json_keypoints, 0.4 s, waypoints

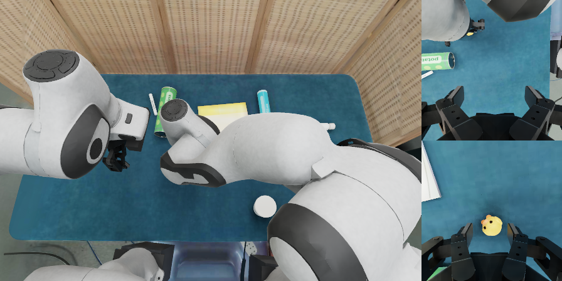R 419 138 49, 0 0 -100, -100 1 0, 50. L 331 254 300, -1 1 -100, -100 2 1, 85. Camera 153 22 871, 37 3 -93, 10 -99 1
{"right": {"points": [419.0, 138.1, 169.3, 453.6, 137.5, 49.3, 384.0, 138.6, 49.4]}, "left": {"points": [332.9, 253.0, 419.6, 278.8, 254.8, 300.3, 383.8, 253.1, 299.0]}}

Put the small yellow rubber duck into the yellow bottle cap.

{"right": {"points": [419.8, 138.4, 153.5, 451.3, 138.0, 33.4, 387.1, 138.9, 33.7]}}
